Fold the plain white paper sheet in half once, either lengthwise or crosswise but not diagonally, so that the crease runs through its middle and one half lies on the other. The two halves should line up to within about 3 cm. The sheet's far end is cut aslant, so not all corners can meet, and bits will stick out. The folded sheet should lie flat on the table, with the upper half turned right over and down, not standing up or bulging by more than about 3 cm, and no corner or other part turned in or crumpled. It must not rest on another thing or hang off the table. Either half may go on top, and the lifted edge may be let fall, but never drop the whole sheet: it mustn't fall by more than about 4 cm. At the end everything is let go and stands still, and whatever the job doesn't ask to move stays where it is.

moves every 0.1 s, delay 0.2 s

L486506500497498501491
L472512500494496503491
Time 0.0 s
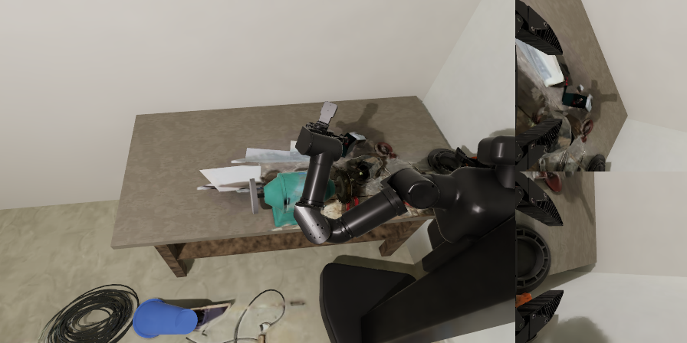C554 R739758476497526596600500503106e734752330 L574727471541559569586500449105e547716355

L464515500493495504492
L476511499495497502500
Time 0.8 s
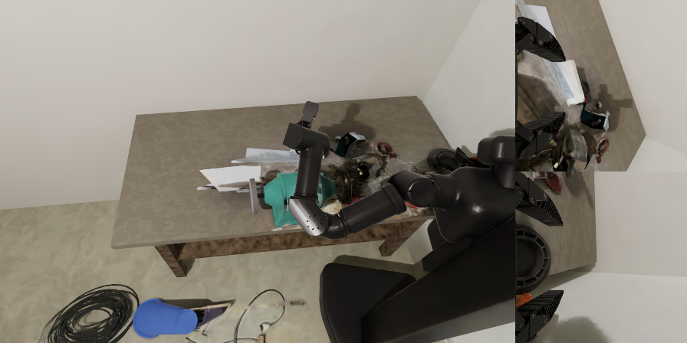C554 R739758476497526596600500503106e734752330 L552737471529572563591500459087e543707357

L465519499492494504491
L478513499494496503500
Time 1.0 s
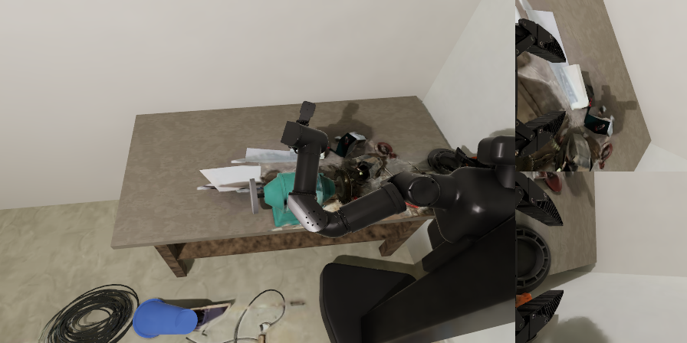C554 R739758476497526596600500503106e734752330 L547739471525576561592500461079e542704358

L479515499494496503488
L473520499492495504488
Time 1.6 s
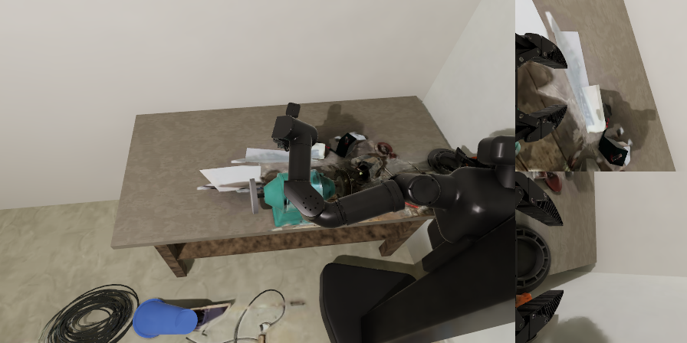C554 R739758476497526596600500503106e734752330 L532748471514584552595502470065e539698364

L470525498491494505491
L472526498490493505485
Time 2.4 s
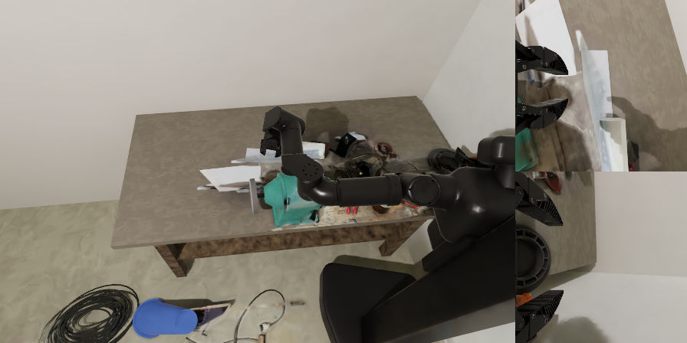C554 R739758476497526596600500503106e734752330 L513767471497595530598508485043e539688381

L482529497489493506500
L481526494490494506500
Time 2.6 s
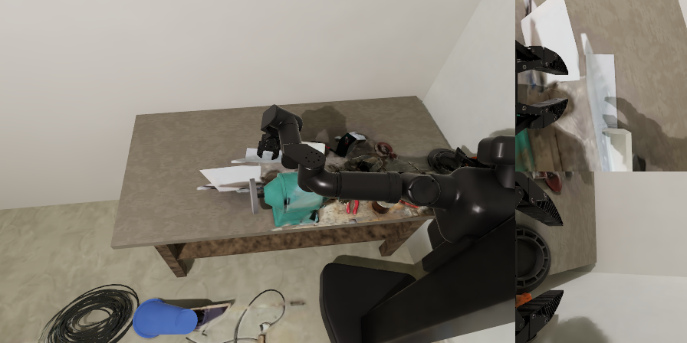C554 R739758476497526596600500503106e734752330 L509773472492597523599510490043e541682390

L484523493493496504500
L489521494495498503500
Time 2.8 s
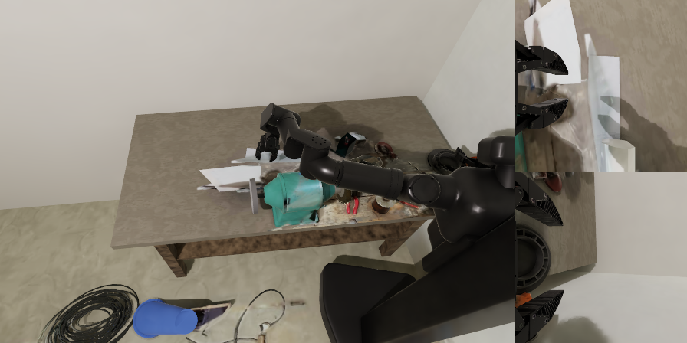C554 R739758476497526596600500503106e734752330 L506778472488598516599514493043e543679398

L492518496497499502500
L494514497498499501500
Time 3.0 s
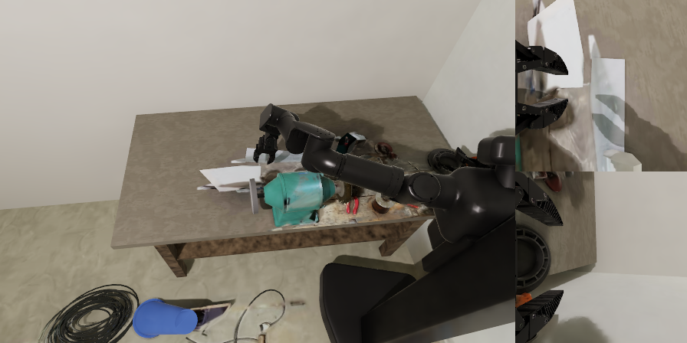C554 R739758476497526596600500503106e734752330 L504782471486598513599515494043e545679403

L495511497
L496509498498499501500
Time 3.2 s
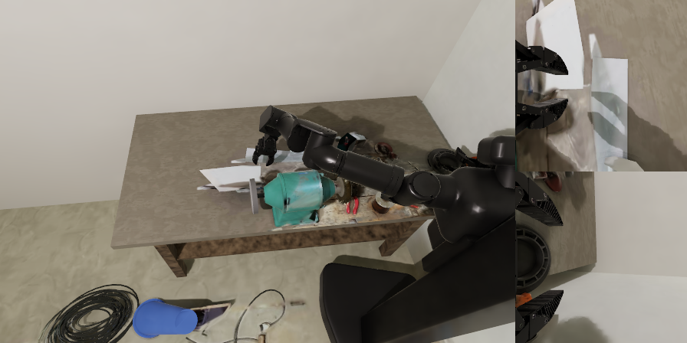C554 R739758476497526596600500503106e734752330 L504784471485598512599515495043e546679405

L497507498
L498506499
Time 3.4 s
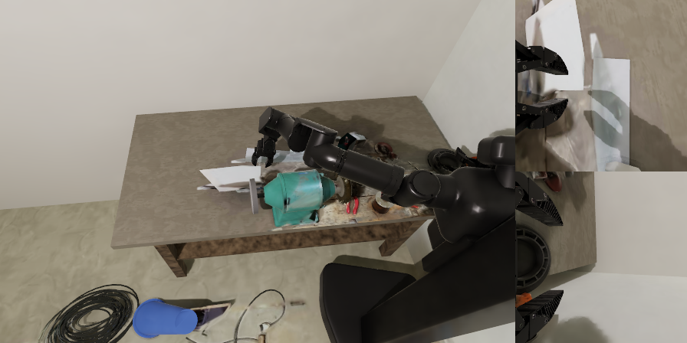C554 R739758476497526596600500503106e734752330 L503786471485598511599516495043e547680406

L498506499
L498506500499500500500
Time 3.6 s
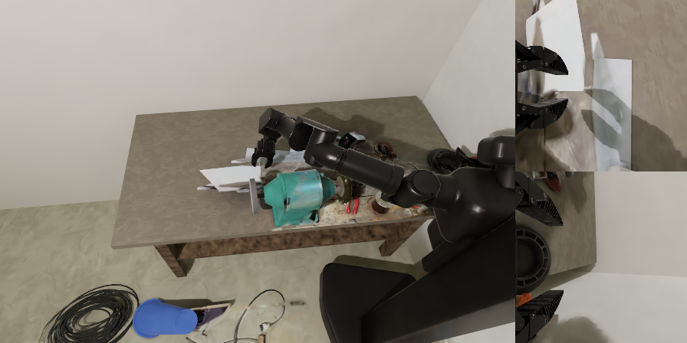C554 R739758476497526596600500503106e734752330 L502787470484598510599516496043e548681408

L498505500
L499503500
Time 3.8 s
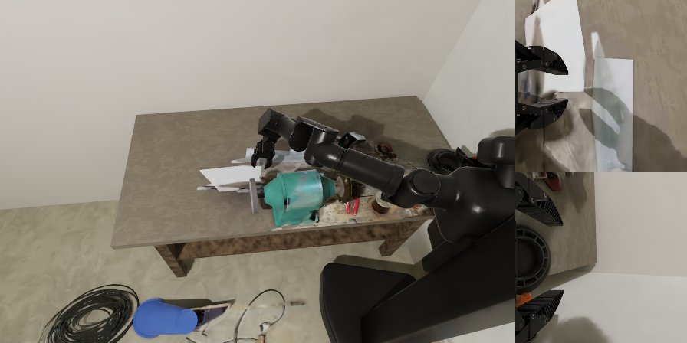C554 R739758476497526596600500503106e734752330 L502788470484598510599516496043e548681409

hold
hold
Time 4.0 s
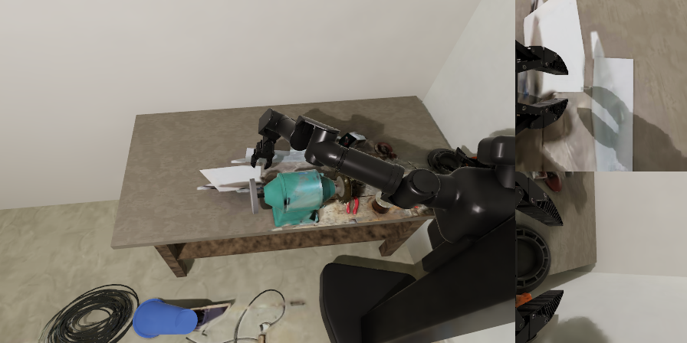C554 R739758476497526596600500503106e734752330 L501789470484598509599516496043e549682409

hold
L501502500
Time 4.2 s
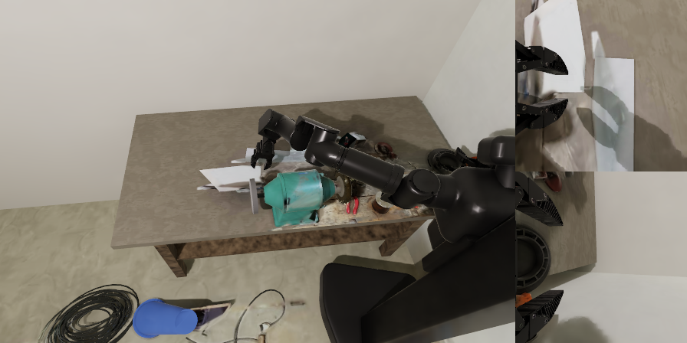C554 R739758476497526596600500503106e734752330 L501789470484598509599516496043e549682409

L502504500
L502506499
L502504499
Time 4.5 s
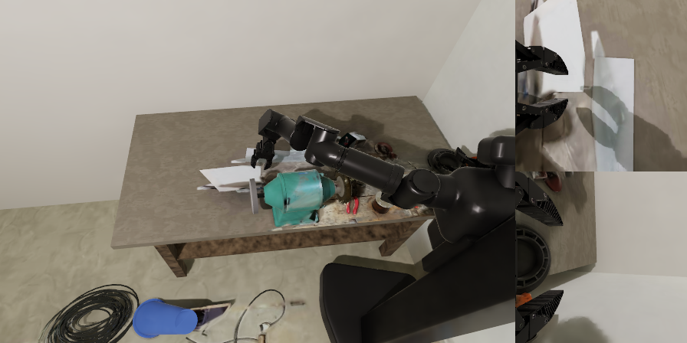C554 R739758476497526596600500503106e734752330 L502790470484598509599516496043e549682409

L501504499
L501505499
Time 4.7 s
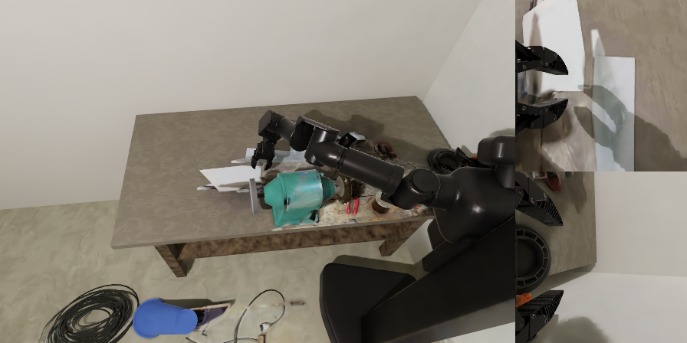C554 R739758476497526596600500503106e734752330 L502791470484598509599516496043e549682409

L501506499
L500503500
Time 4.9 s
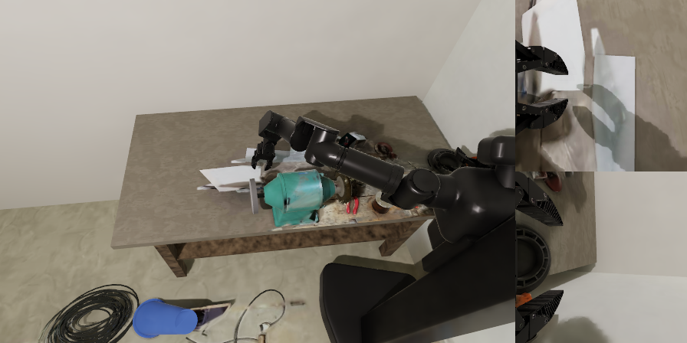C554 R739758476497526596600500503106e734752330 L502791470484598509599516496043e549682409

L500503500
L500505500
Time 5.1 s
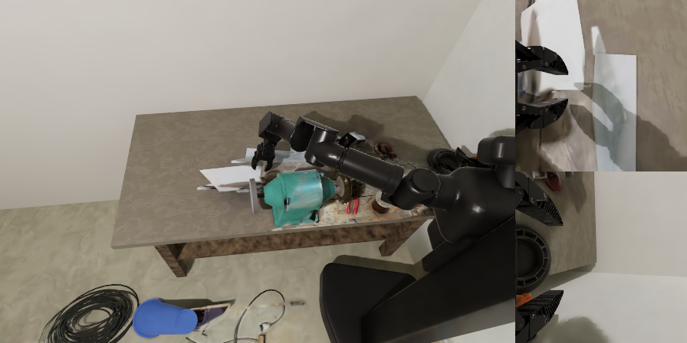C554 R739758476497526596600500503106e734752330 L502792470484598509599516495043e549683410

L501506499
L500504499
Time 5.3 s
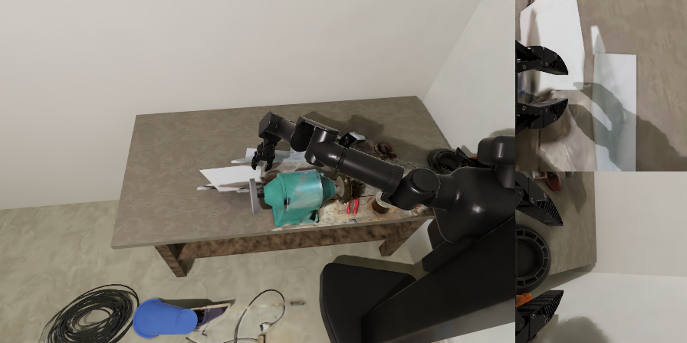C554 R739758476497526596600500503106e734752330 L503793470484598509599516496043e549683410

L500504500
L500504500
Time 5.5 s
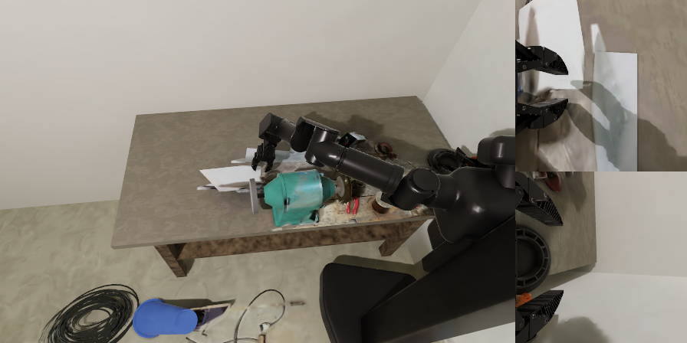C554 R739758476497526596600500503106e734752330 L503794470484598509599516496043e550684410

L500505500
L499504500
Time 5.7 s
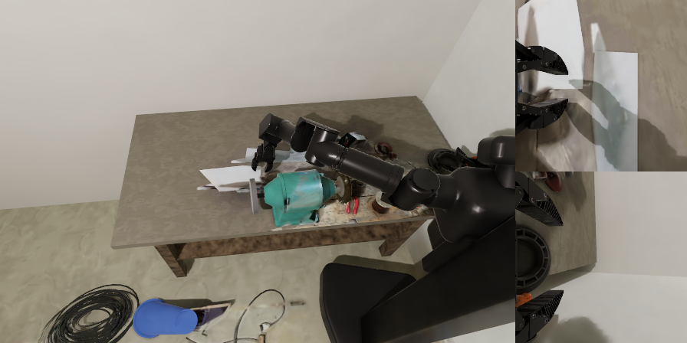C554 R739758476497526596600500503106e734752330 L503795470484598509599516496043e550684411

L500504500
L500504499
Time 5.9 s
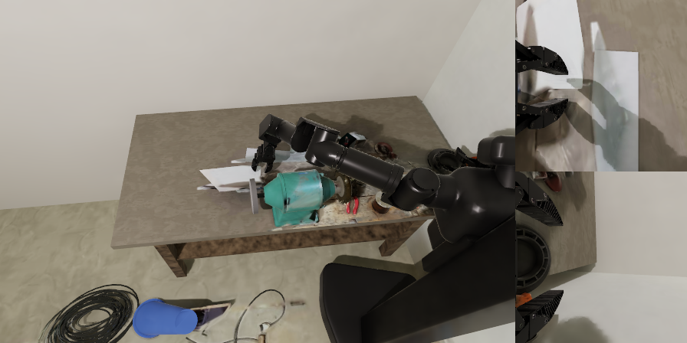C554 R739758476497526596600500503106e734752330 L503796470484598509599516496043e550685411

L500504499
L500503500
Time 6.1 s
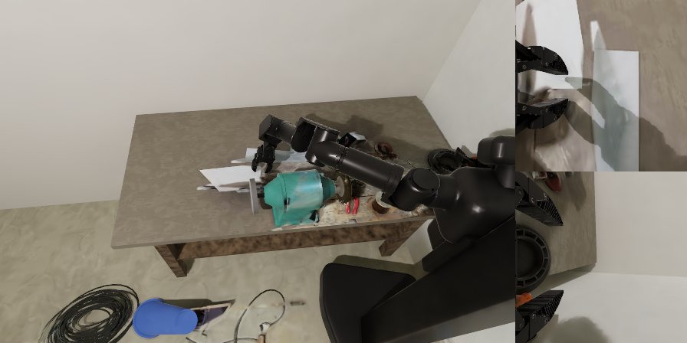C554 R739758476497526596600500503106e734752330 L503797470484598509599516495043e550685411

L500503500
L500504500
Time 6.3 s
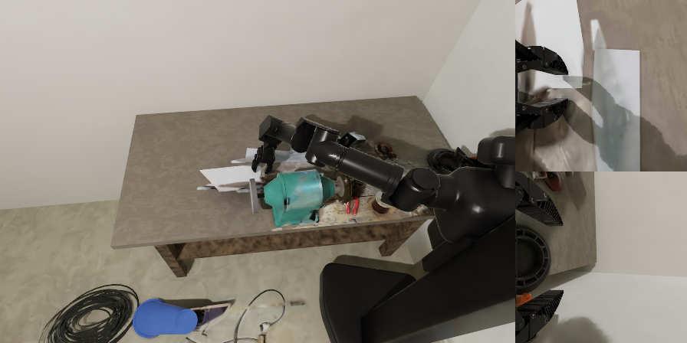C554 R739758476497526596600500503106e734752330 L503797470484598509599516496043e550686411

L499504500
L500500500
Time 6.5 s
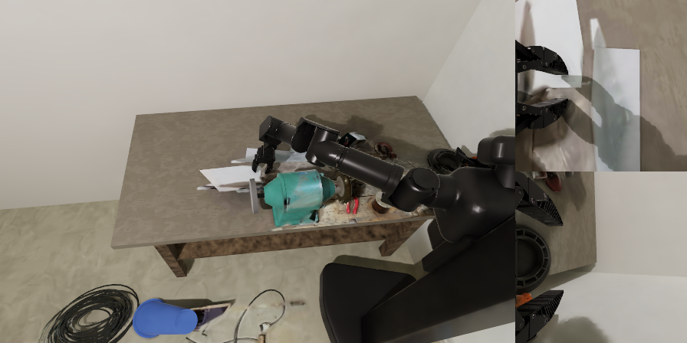C554 R739758476497526596600500503106e734752330 L503798470484598509599516496043e551686412

L500500500
hold
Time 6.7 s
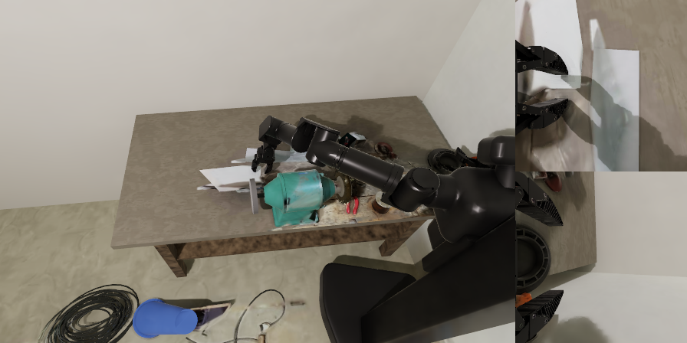C554 R739758476497526596600500503106e734752330 L503797470484598510599516496043e551686412

hold
L499500499500500500460
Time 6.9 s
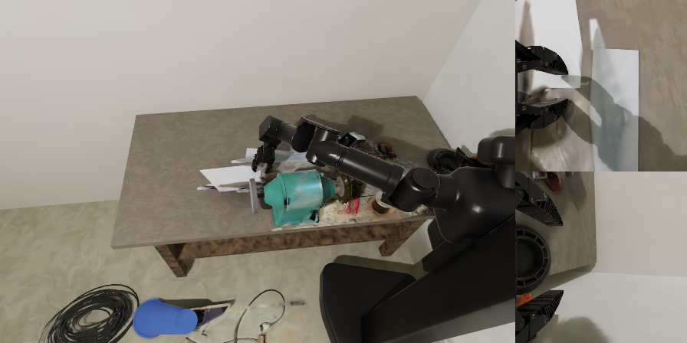C554 R739758476497526596600500503106e734752330 L503798470484598509599516496043e551686412

L499499499500500500460
L499499499500500500467
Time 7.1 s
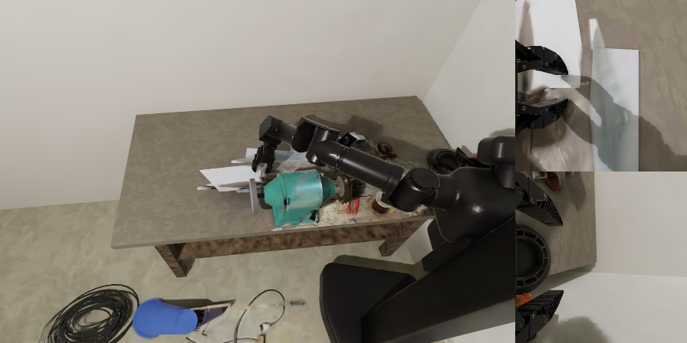C554 R739758476497526596600500503106e734752330 L503798470485598509599516496034e551686412

L499498499500500500486
L500499499500500500492
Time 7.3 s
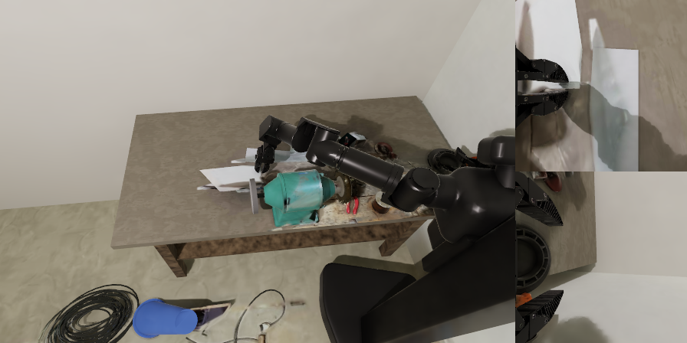C554 R739758476497526596600500503106e734752330 L503797470484598510599516496009e551686412

L500499499500499500492
L500500499500499500492
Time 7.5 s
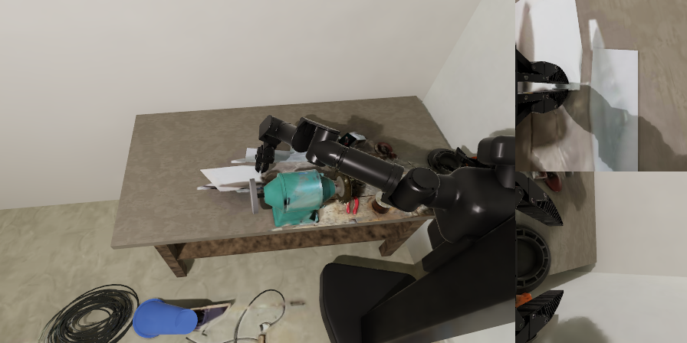C554 R739758476497526596600500503106e734752330 L503797470484598510599516496009e551686412

hold
L501479499501500499492
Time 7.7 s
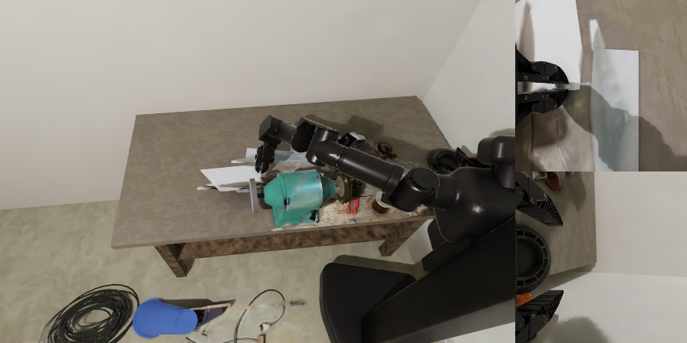C554 R739758476497526596600500503106e734752330 L503797470484598509599516496009e551686412

L502458498502500498492
L505447501506499496492
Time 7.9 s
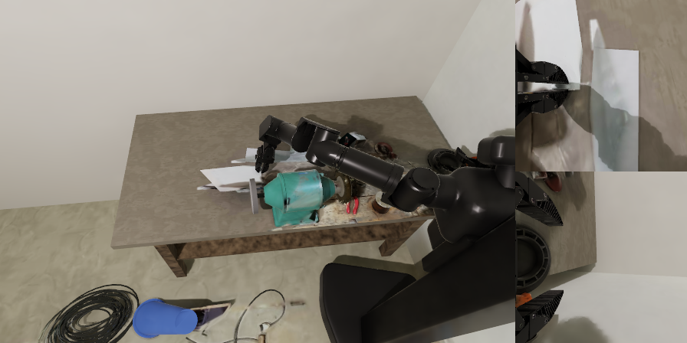C554 R739758476497526596600500503106e734752330 L503795469484598509599516496009e549684410

L510447502508499493492
L512447501510499492492
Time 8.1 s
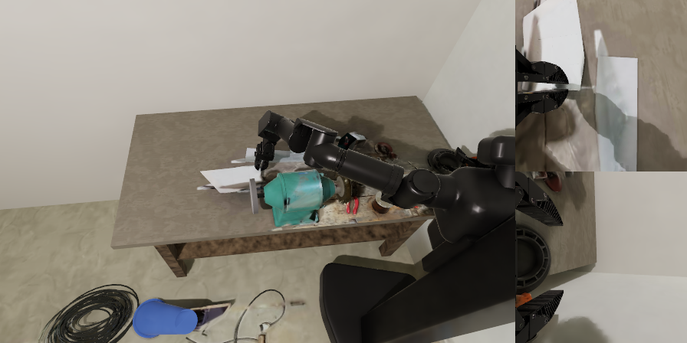C554 R739758476497526596600500503106e734752330 L502787468485598510599515496009e547681405

L513446502511499492492
L514446502511499492492
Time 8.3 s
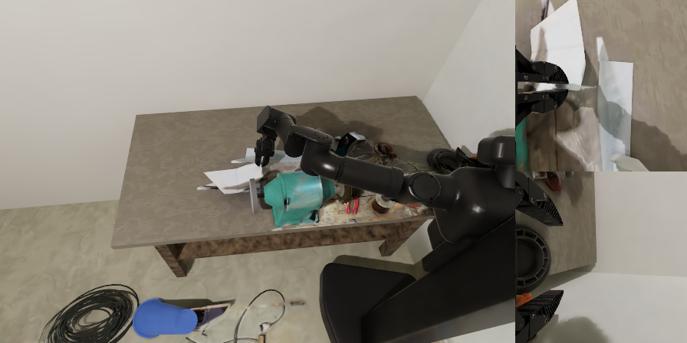C554 R739758476497526596600500503106e734752330 L503775466490598515599510498009e542681394

L513446502510499493492
L508450499507499495492
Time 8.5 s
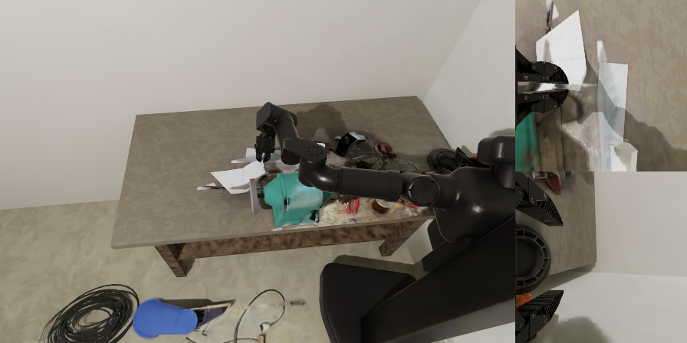C554 R739758476497526596600500503106e734752330 L506764465495598521600505499009e539684387

L504454496505499497492
L492470495
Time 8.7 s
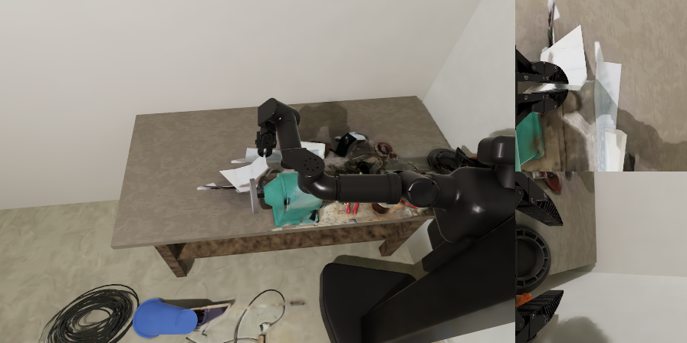C554 R739758476497526596600500503106e734752330 L507754465499597526600501500009e539686383

L482484495
L476505494
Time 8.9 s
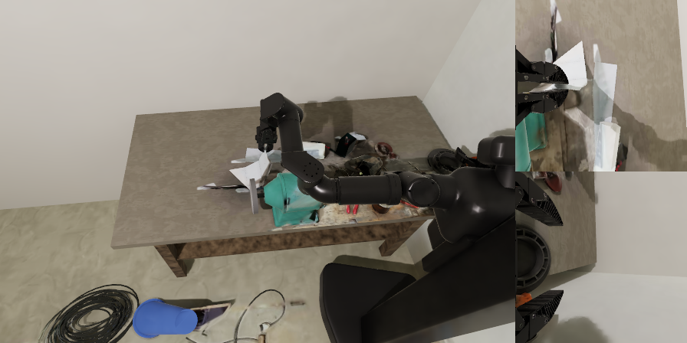C554 R739758476497526596600500503106e734752330 L507747464500596528600500500009e538686381

L475518496
L477529495
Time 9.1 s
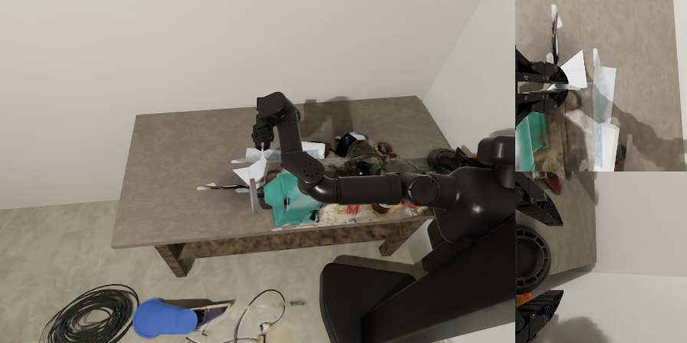C554 R739758476497526596600500503106e734752330 L502746464500596529600500500009e538686381

L479532495
L484526496
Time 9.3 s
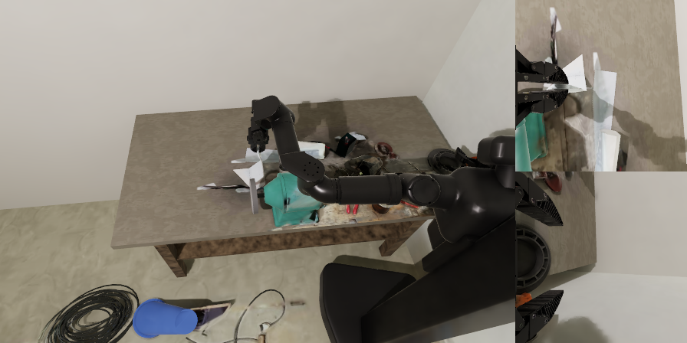C554 R739758476497526596600500503106e734752330 L498750463500596529600500500009e538686381

L484526496
L484529498
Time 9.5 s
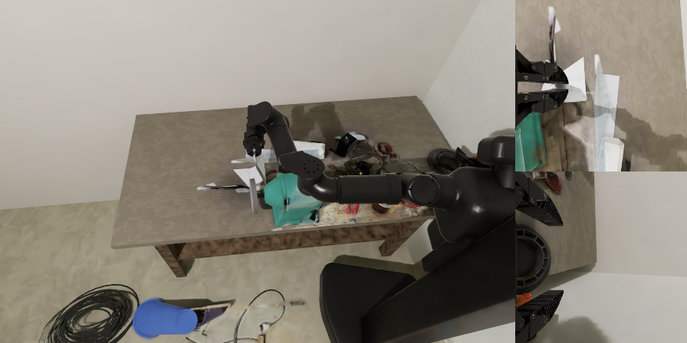C554 R739758476497526596600500503106e734752330 L494758462500596528600500501009e539686382

L484530494
L489518494
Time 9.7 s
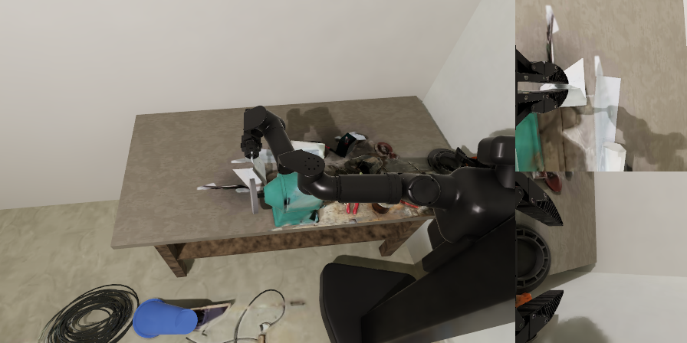C554 R739758476497526596600500503106e734752330 L492761463501596529600499500009e539686384

L491515496
L492515499
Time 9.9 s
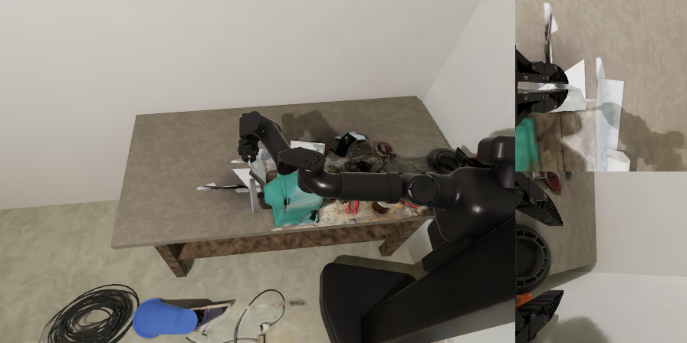C554 R739758476497526596600500503106e734752330 L489767462500596528600500501009e539685386

L490515495
L491513495
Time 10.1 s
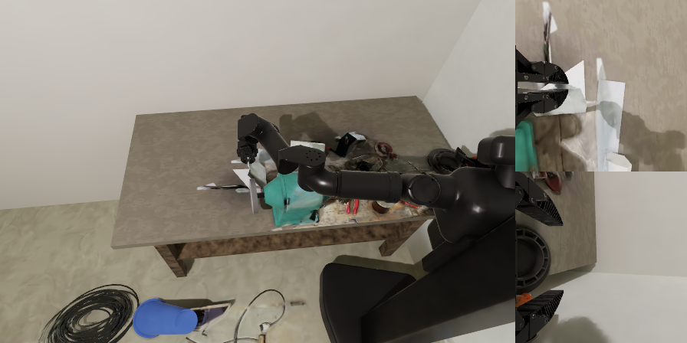C554 R739758476497526596600500503106e734752330 L488770463501596529600499500009e540684388

L493510497
L494508496
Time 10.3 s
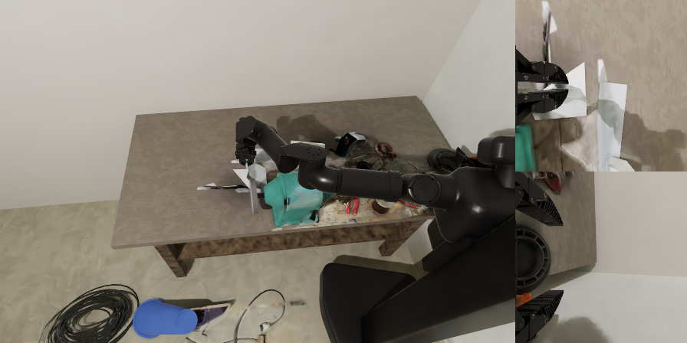C554 R739758476497526596600500503106e734752330 L486772462501596529600499501009e540684389

L495507496
L496506497
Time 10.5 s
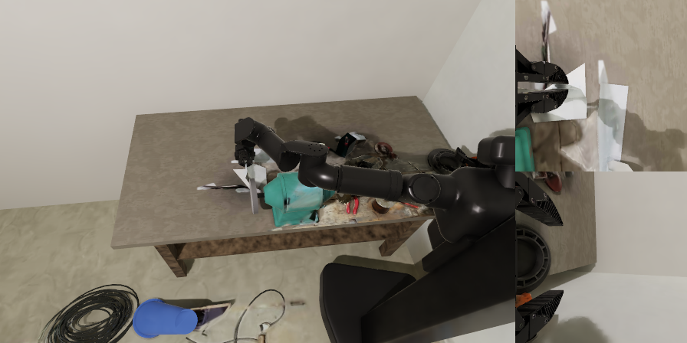C554 R739758476497526596600500503106e734752330 L485774462500596529600499501009e541683391

L496506498
L496506498
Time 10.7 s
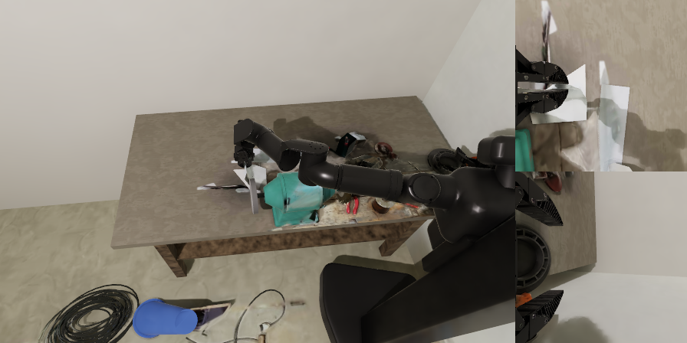C554 R739758476497526596600500503106e734752330 L485775462500596528600499501009e541683392

L496506498
L497504498
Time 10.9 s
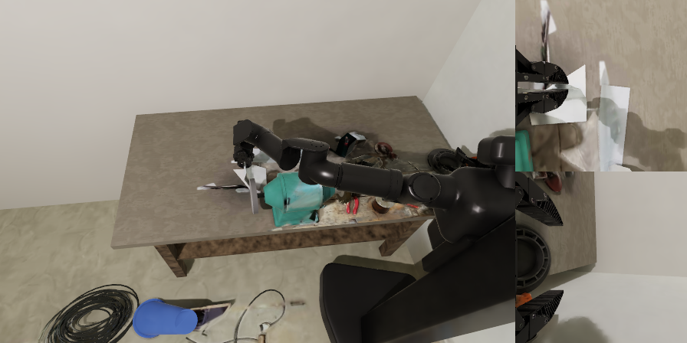C554 R739758476497526596600500503106e734752330 L484775462500596529600499501009e541683393

L498502498
hold
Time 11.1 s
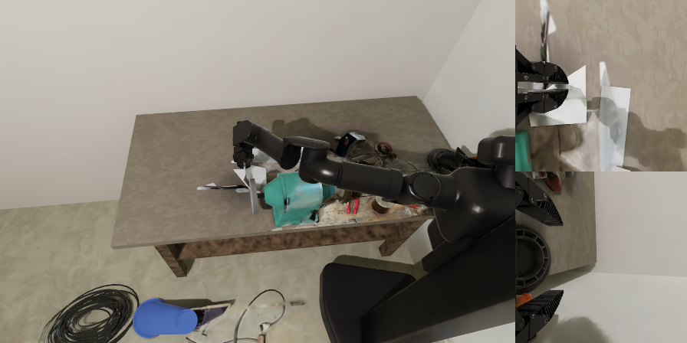C554 R739758476497526596600500503106e734752330 L484777462500596528600500501009e542683394

hold
hold
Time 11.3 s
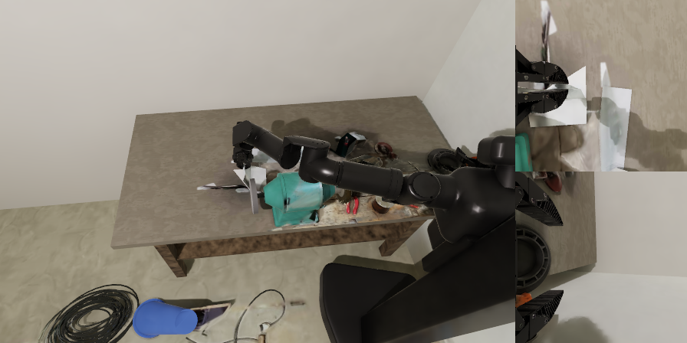C554 R739758476497526596600500503106e734752330 L483777461500596528600500501009e542683394

L500500499500500500524
L500500499500500500524
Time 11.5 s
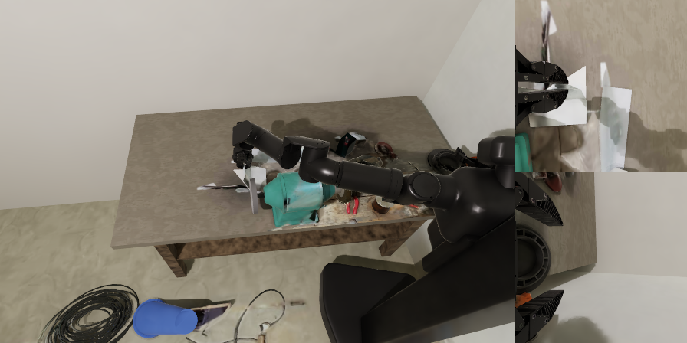C554 R739758476497526596600500503106e734752330 L483777461500596528600500501009e542683394

L500500500500500500520
L501500500500500500508
